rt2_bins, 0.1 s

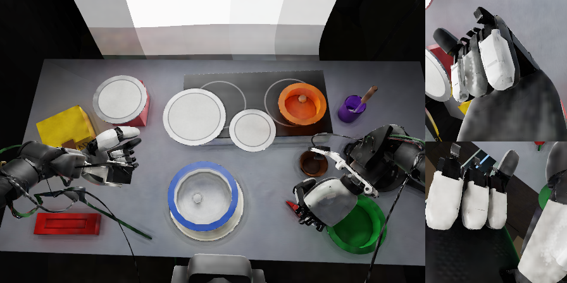R 302 -216 78, -14 -15 -98, 71 -70 0, 37, tips 43 103 67, 46 40 74, 26 75 5, 39 74 -10, 51 73 -28. L 440 212 144, 81 -56 -16, -13 9 -99, 24, tips 19 -97 76, 19 -46 77, 18 -73 13, 35 -73 3, 51 -72 -7. Camera 150 -8 870, 36 4 -93, 2 -100 -4

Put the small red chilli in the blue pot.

0 127 129 127 128 128 128 162 128 128 128 128 128 128 128 128 128 128 128 128 128 128 128 128 128 128 128 128 128 179 128 128 128 128 128 128 128 128 128 128 128 128 128 128 128
